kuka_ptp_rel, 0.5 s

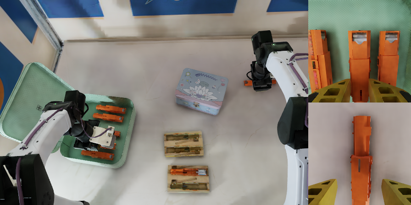R joints 5 142 127 -62 12 92, 532 -297 26, 20 -18 -96, -98 -6 -20, 47. L joints 5 92 57 -57 11 104, 258 299 47, -3 -19 -98, -99 13 1, 18. Camera 11 7 856, 45 11 -89, 5 -99 -10

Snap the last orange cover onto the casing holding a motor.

R: PTP_REL {A1 -0.04, A2 -0.16, A3 -0.31, A4 0.27, A5 0.35, A6 -0.13}
R: GRIP(46.7)
L: PTP_REL {A1 0.09, A2 -0.12, A3 -0.25, A4 0.20, A5 0.04, A6 0.01}
L: GRIP(6.7)
